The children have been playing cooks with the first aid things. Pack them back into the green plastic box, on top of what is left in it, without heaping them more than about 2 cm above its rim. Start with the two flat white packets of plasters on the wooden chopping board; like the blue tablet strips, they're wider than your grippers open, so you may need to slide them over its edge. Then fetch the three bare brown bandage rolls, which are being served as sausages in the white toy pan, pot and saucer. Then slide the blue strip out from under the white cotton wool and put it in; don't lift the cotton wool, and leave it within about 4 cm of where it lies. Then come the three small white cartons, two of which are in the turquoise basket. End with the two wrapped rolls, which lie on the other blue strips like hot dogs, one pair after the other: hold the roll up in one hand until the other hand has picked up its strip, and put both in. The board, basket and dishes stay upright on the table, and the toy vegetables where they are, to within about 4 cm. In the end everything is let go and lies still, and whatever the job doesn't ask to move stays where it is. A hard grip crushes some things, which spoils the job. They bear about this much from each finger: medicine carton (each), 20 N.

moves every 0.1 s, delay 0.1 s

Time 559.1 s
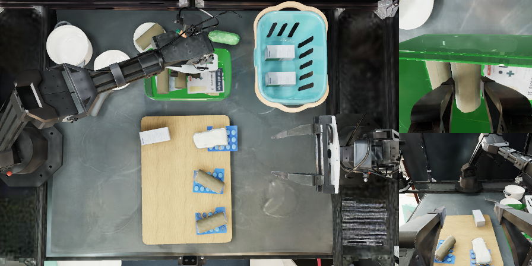C588 R543644245400499498498499600063 L499708301477597499597523497028

L500504497
L500503498
L499504498
L499504498
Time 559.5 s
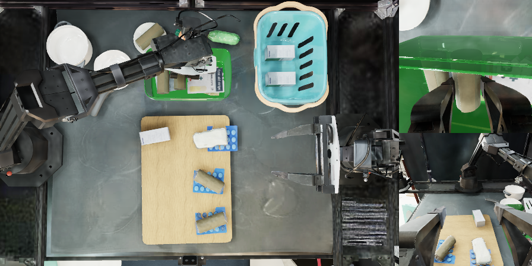C588 R543644245400499498498499600063 L498711300477597499597523496028

hold
L501498499
L501496499
L501496499
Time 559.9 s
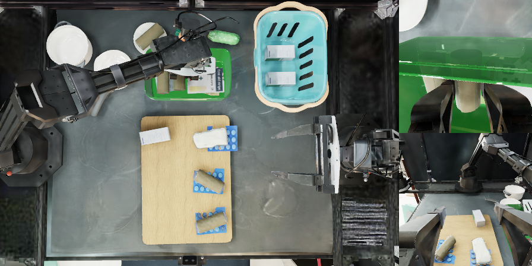C588 R543644245400499498498499600063 L498712300477597499597523496028

L501496499
L501496499
L501497499
L501497499
L501497499
L501497499
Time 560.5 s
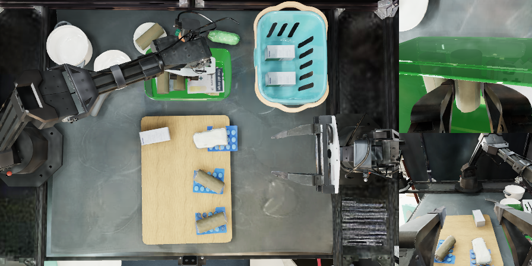C588 R543644245400499498498499600063 L498712300477597500597523497028

L501497499
L501497499
L501497499
L501498500
L501497500
L501497501
L500498501
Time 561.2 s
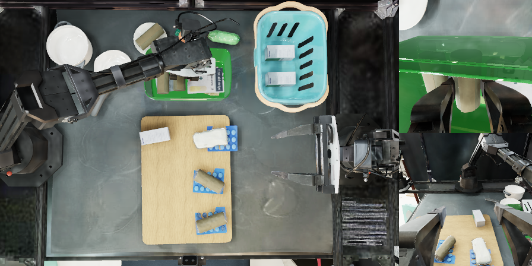C588 R543644245400499498498499600063 L498711300477597500597523497028

L501498501
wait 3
L501499500500500500514
L500499501500500500514
L500499500500500500510
hold
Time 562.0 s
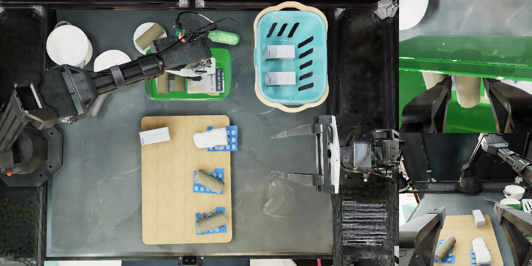C588 R543644245400499498498499600063 L498711300477597500597523497041

hold
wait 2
L504485500
L507471500
L505459502498508496500
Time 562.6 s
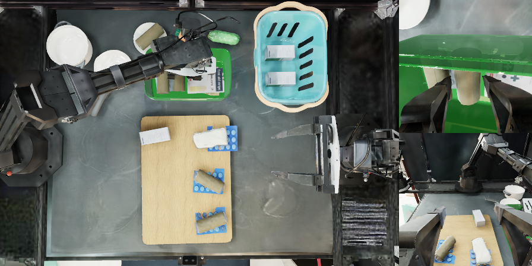C588 R543644245400499498498499600063 L499707300477597499597523497041

L503453503497515492500
L496457510496518490500
L489465518496518490500
L479479527495517491500
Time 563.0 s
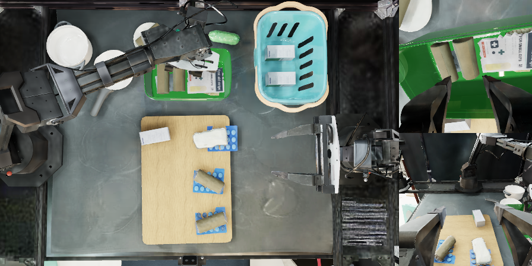C588 R543644245400499498498499600063 L499691301488599499596512475041

L473488533495517491500
L480496525497510495500
L480500525497509495500
L478503525496513494500
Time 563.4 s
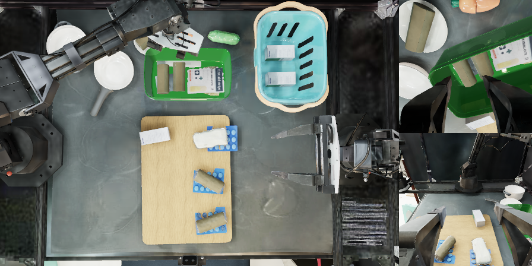C588 R543644245400499498498499600063 L492687310496600496591502459041

L478504524497512494500
L474503530497510494500
L474505530496513494500
L478505526496511495500
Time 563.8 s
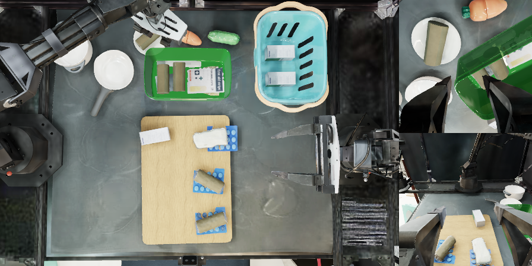C588 R543644245400499498498499600063 L484686319504600493582492443041

L479508524496510495500
L482510520496511495500
L484510517497510495500
L487509513497507496500
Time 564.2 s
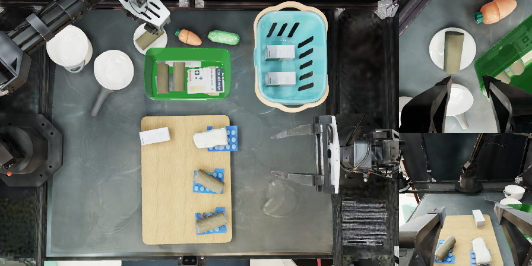C588 R543644245400499498498499600063 L477687327509599489573485433041

L490512509497506497500
L493514505497506497500
L495516504497506497500
L495517503497505498500
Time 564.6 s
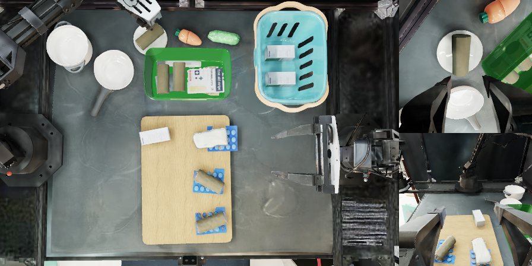C588 R543644245400499498498499600063 L475688329513598486567481428041

L494517504497504499500
L494518503497504499500
L495520503497504499500
L495519502497502500500
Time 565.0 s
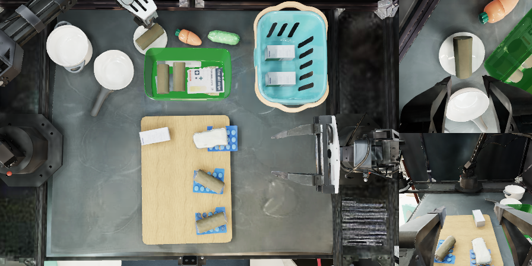C588 R543644245400499498498499600063 L474689330516598485562479425041

L496517500497501501500
L497516499497501501500
L497515499497500501500
L496515500497500502500
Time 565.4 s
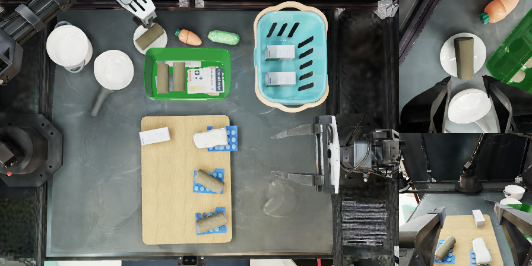C588 R543644245400499498498499600063 L474690331516597485561478424041

L496515499497500502500
L497511500
L499506500
L500503500
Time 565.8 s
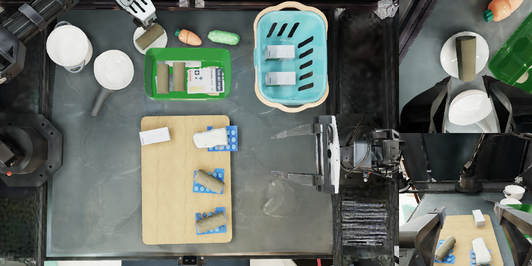C588 R543644245400499498498499600063 L473693331515597483562477425041

hold
hold
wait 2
L501512497500500500509
L503522494500501500509
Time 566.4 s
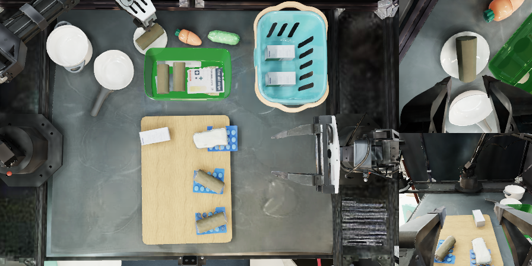C588 R543644245400499498498499600063 L473695330515597483562477425045

L504519494500501500505
L504518494
L505518493
L506518493
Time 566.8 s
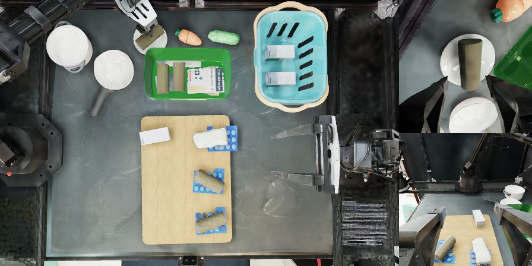C588 R543644245400499498498499600063 L473702330515597483562477425049

L505514494
L505511494
L504510495
L504509495
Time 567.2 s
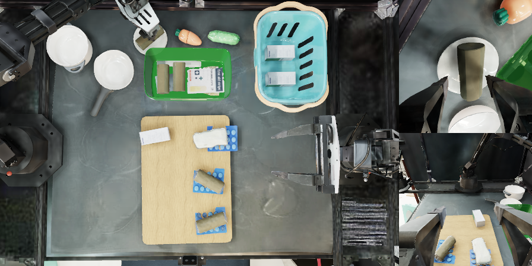C588 R543644245400499498498499600063 L474706329515597483562477425049

L504509495
L504509495
L504508495
L503506495
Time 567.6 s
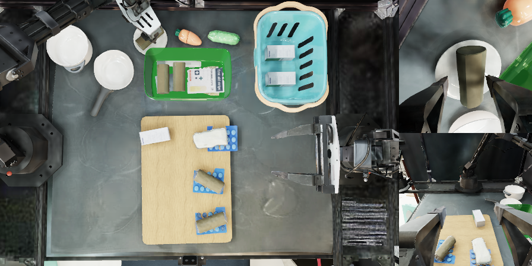C588 R543644245400499498498499600063 L474710328515597483562477425049

L503503496
L503501496
L503500496
L503500496
L503500496
L503500497
